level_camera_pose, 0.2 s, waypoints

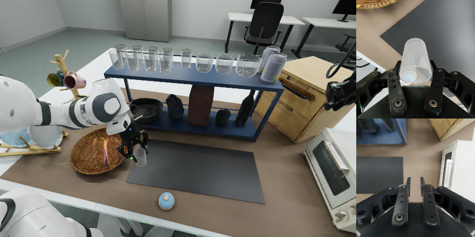R 483 296 387, 4 97 26, 99 0 -15, 22. L -151 597 400, 31 90 -29, 68 1 73, 54. Camera 700, 1 68 73, 100 -2 0
R621574347504597526599500485022 L462649350531590471568501573054

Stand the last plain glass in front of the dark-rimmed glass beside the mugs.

R621574347503597526599500485022 L463647352532590472567500574013
